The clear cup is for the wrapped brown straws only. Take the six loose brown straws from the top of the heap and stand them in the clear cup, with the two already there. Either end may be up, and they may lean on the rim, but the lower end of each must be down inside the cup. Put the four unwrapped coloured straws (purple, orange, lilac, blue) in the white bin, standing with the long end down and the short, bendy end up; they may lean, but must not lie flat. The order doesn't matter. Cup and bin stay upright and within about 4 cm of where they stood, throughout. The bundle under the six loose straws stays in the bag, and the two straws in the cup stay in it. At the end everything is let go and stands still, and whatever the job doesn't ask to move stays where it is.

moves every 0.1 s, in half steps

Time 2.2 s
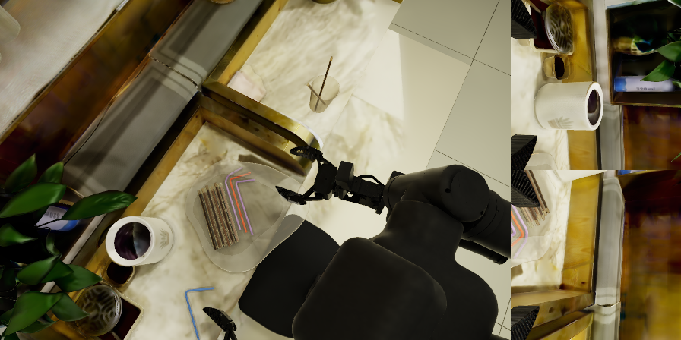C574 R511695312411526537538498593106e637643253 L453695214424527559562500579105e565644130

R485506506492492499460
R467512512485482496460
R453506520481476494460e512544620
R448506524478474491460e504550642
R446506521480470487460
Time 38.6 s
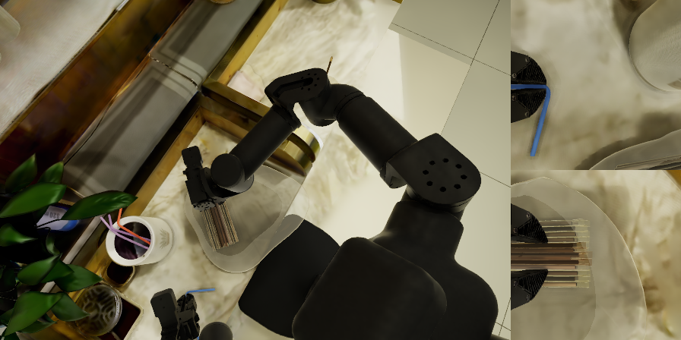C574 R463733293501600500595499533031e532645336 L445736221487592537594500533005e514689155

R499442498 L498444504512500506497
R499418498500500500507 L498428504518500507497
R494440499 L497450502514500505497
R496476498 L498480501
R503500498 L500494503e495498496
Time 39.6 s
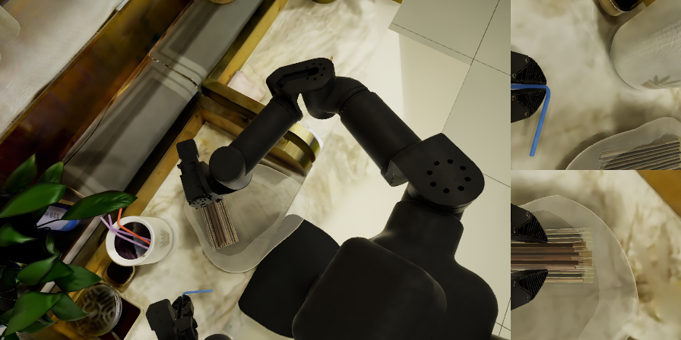C574 R462722293500600501595500532031e533641339 L445726222484588544594500533004e515688152

hold
hold
R515480526505502506508 L494476515505504506508
R528460554510504513500 L489452528510508513500
R538442581513506518500 L484430542514512519500
R543432588514504519500 L483424548516512521500
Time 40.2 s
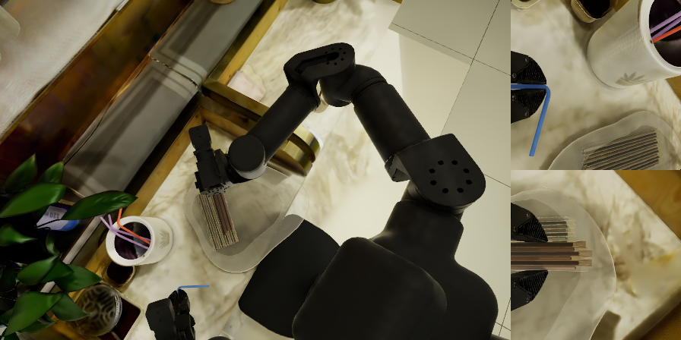C574 R468714304492599507595506530032e544636345 L443716228479583552596507527005e515688153

R547430590516504521500 L481420549517512522500
R547430590517506520500 L483420550517514522500
R551434589519506518500e600448527 L483420550517514522500e479502506
R554434589519506518500e606450518 L480420550517514522500e475502506
R546442575516504515500 L484434542514512519500
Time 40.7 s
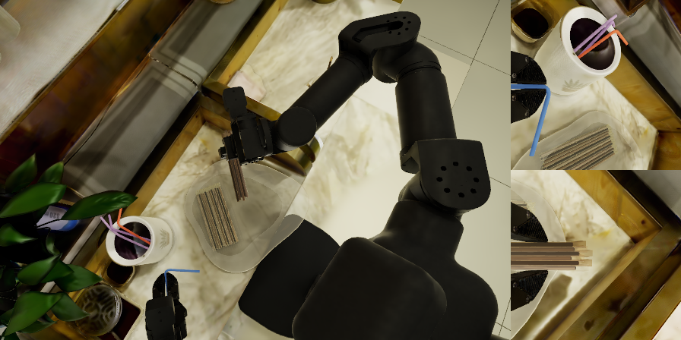C574 R481698326477595523595517527033e569626352 L438697240471570566596522518005e511689155

R538454561515504514500 L486446535512508516500
R535460554516502511500 L490452533511508512500
R526472535510502507500 L492466523509506508500e481500502
R526472538510502507500 L490466523507506510500e483498500
R532466546514502509500 L488462527508506511500
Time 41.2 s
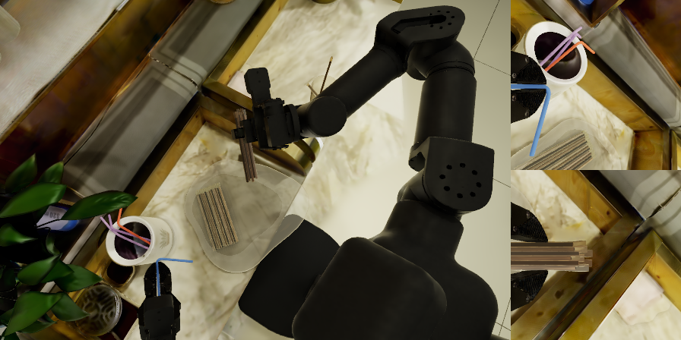C574 R489690338470589534594521527033e585622351 L436687247469561573594531514005e508690158

R539462556516502511500 L488454534511508514500
R526474535510500507500 L491468524507506510500
R530474537512502506500 L491470524509506508500e481498502
R535468544516502508500 L490464533510506510500e480498503
R545464554517504510500 L485460534510508513500
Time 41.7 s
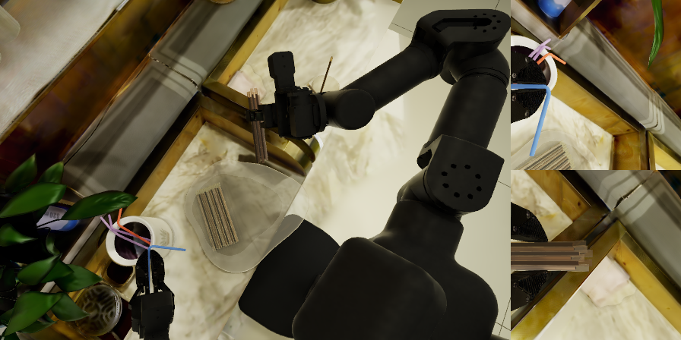C574 R498682349465582545593524528033e601619346 L434677255468551580592539512005e505690160

R530474537513502508500 L492470526507506510500
R532476536515502506500 L489474526509504508500
R538472541518500507500 L488468534513506510500
R551472549519502506500 L487464540513508510500e478498504
R536480535514502505500 L489476526509506506500e474494492
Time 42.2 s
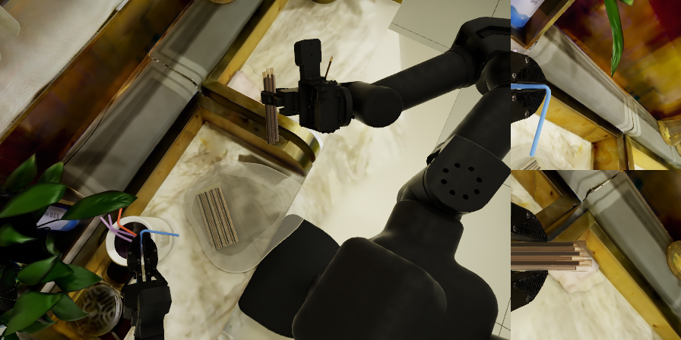C574 R508675359461573556592525531033e617616337 L431669263469540586589545511005e502690164

R538482534515502504500e542474466 L490480527510506507500
R545478541521502504500e549468456 L486478535513506508500
R559476549522504503500 L485476541515506506500
R541484532514502502500 L489484528511504504500e481496494
R544490529516502501500 L490492527511504502500e483494488
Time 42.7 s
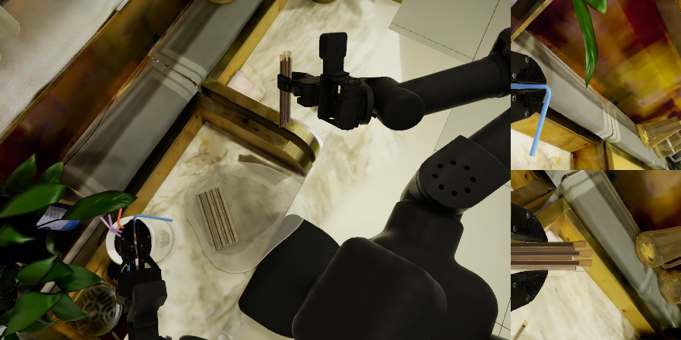C574 R518670369459561568591524533033e628611326 L429663271472528592587549512005e499690165

R550486537522500503500 L490496530512504503500
R565488544523504500500 L489496536517504502500
R549494529514504499500 L492498526513504500500
R546494528516502501500e516474465 L489506516512502496500e489496486
R555492537521502502500e518470461 L488506514515502496500e490494477
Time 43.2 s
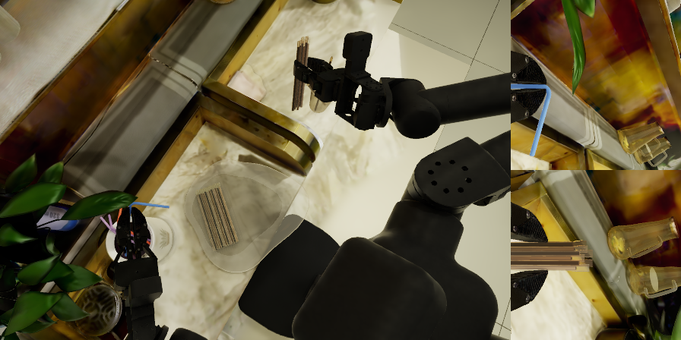C574 R528666376458548577591521537033e635606316 L427661277474517595587547515005e499690166

R571498545523504498500 L488514514515504496500
R553502531516504498500 L492514509510502497500
R553506531514504499500 L490522500511498494500
R555506537517500500500 L491528494516498491500e509496476
R571512545519502498500 L488540491515498486500e507494470
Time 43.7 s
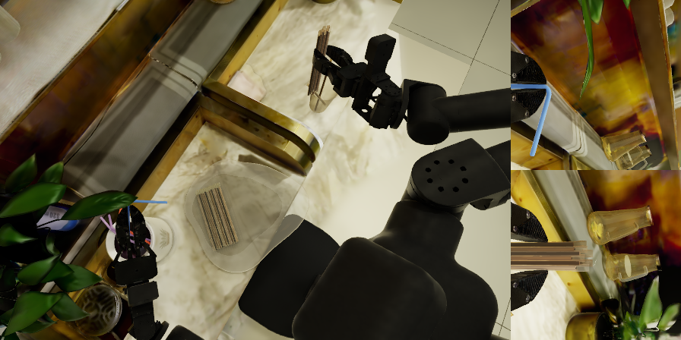C574 R542665386459533585591514539033e638604308 L424665279475504597589541521005e501690163

R552510533513502498500e502494493 L492536493507500492500
R545530524512502499500e497506510 L494536492508498491500
R540546520514498499500 L492542486513496488500
R551566522512498499500 L491554482514496485500e514496479
R532542516507498500500 L493538488508498491500e497492472
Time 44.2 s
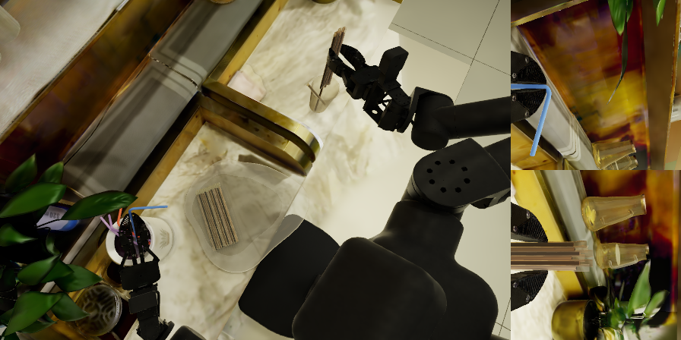C574 R554673392459523588591509540033e638608310 L422673276473496596591530527005e505690160

R521548504507498500500 L496542488506498491500
R508558494508496501500 L496544485510496487500
R515578494507496500500 L494556482512496486500
R509556496506496501500e484542532 L494542485507496490500e499496486
R506546495506498501500e482538529 L495536486506496491500e492494479
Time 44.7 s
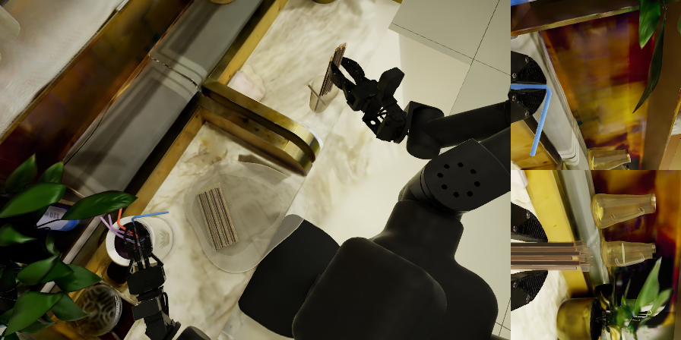C574 R557686391456516588590507543033e636619315 L421682272469490595593520532005e507690158

R498540491506498501500 L500532490505498494500
R501540492503498500500 L501536492504500492500
R500530493503498500500 L500528493504498492500
R499524496503498500500 L499522496504498495500
R498518497504498502500 L499518496e489496488
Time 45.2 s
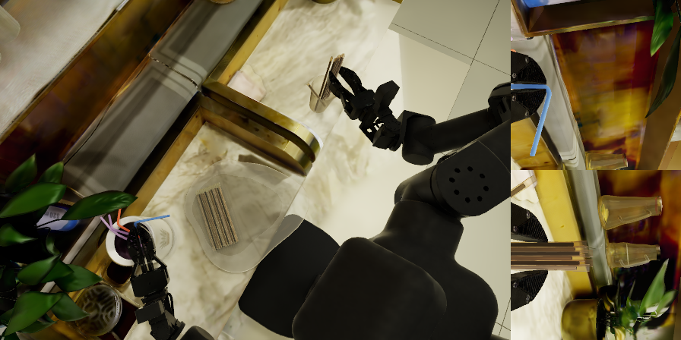C574 R558694389455514588589507544033e634627317 L420688270467488594593514534005e507690158

R499516498 L499514496502500496500e485494484
R499514498 L500514497502500496500
R498514497503498500500 L500514497
R498512497 L499514496503500498500
R500510500e511522474 L502510499
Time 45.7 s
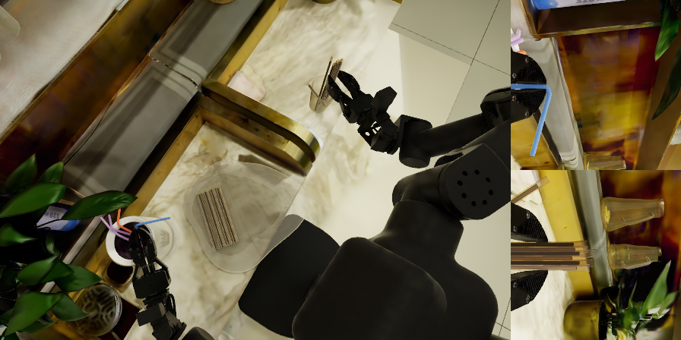C574 R558697388454512588589507545033e634631317 L420691269467486593593511535005e506689156

Re510514477 L500506500e491496492
R501498502 Le491496492
R496494501
R497496502 L501502502
R498496501
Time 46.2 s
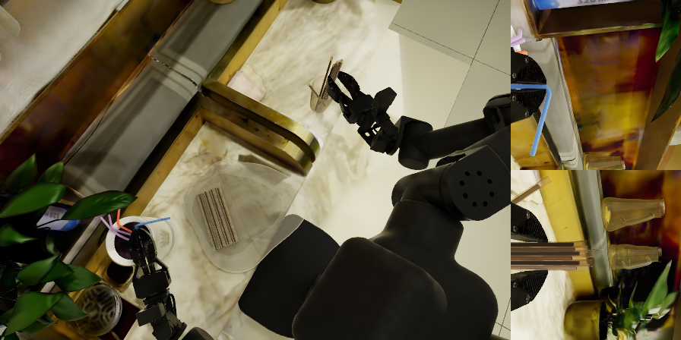C574 R558698388454512588589507545033e635633314 L420691269467486593593511535005e505689155

hold
hold
hold
hold
R502500496502498499521 L504502495500498500523
R504498489502498499521 L504502489500498500523
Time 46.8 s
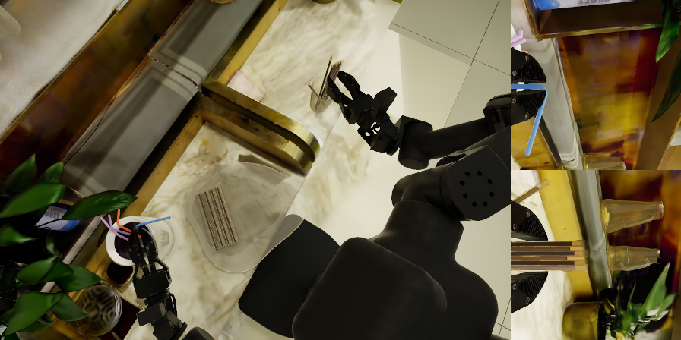C574 R558697388454511588589507546036e635633314 L420691269466486593593511535009e505689155

R516490475500500500517 L511488472506494501518
R524480462500502503507e525484456 L513472458510488503507
R529468451498502504500e529476446 L519462446514482502500
R532464446498500504500 L523454440514478502500
R529454448498500504500 L523448443514478502500e551484465
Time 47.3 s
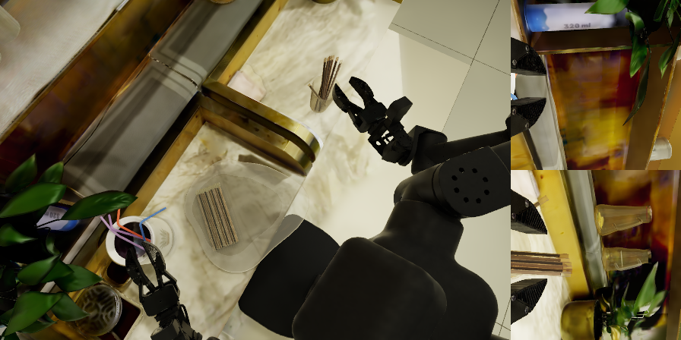C574 R563690377453510588588509546053e641627304 L424683257454477586587508549027e516687150

R528448454498500504500 L519440448515480504500e540482467
R515466474 L514462472510490503500
R507490490 L507488490
hold
hold
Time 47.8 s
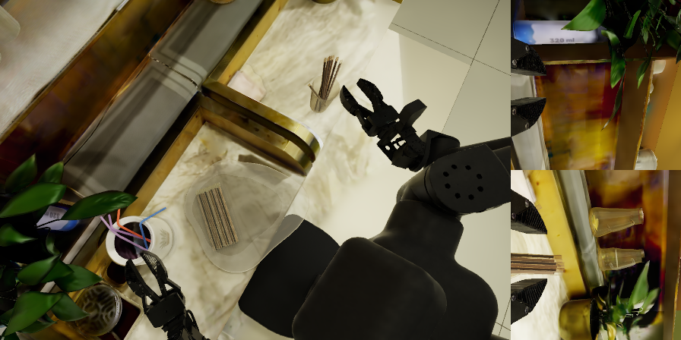C574 R566685373453510588588510546053e643621300 L426677252449472581583506555027e521685146

hold
hold
hold
hold
hold
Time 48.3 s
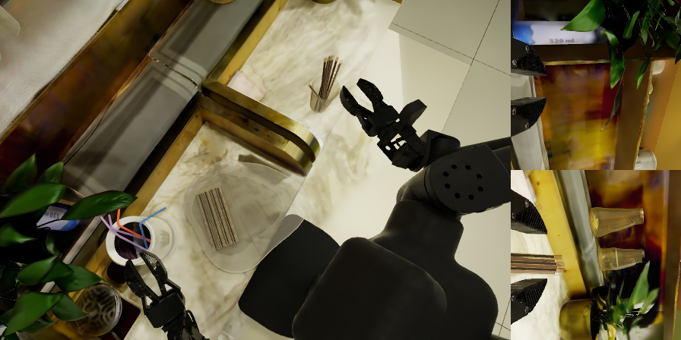C574 R566685372453510588588510546053e643621300 L426677252449471581583506555027e521685146

hold
hold
hold
hold
hold
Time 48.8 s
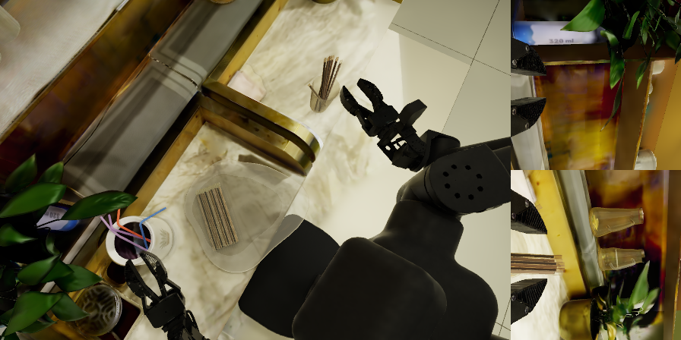C574 R566685372453510588588510546053e643621300 L426677252449471581583506555027e521685146

done
